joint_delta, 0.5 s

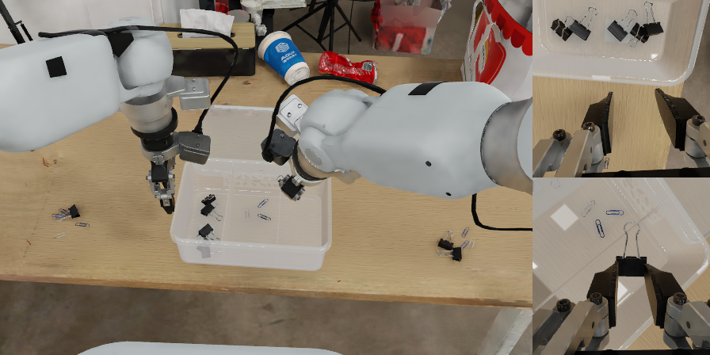R joints 68 81 -121 86 126 -29 -2, 627 -52 126, 41 12 -90, 72 -65 24, 24. L joints -56 -72 109 -64 -58 31 66, 599 159 119, 0 -1 -100, -99 -13 0, 35. Camera 8 -15 865, 66 1 -75, 4 -100 1

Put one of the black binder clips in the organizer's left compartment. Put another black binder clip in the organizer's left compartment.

R452532593494532512623476 L512539545548487496502501
